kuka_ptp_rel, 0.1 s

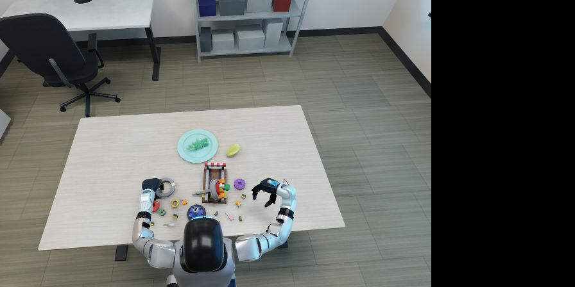R joints -28 -56 -13 36 4 -50 71, 229 -258 149, -63 52 -57, 64 76 -1, 46, tips -56 55 113, -54 110 120, -62 49 36. L joints -37 39 -20 37 35 0 -7, 354 231 44, -5 -17 -98, 97 -23 -1, 33, tips 2 61 124, 3 104 131, 42 42 54. Camera -154 -32 1215, 56 -3 -83, -7 -100 -1

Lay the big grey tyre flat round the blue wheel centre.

R: GRIP(43.1)
L: PTP_REL {A1 -0.26, A2 -0.26, A3 -0.14, A4 0.83, A5 0.12, A6 -0.35, A7 0.39}
L: GRIP(30.1)
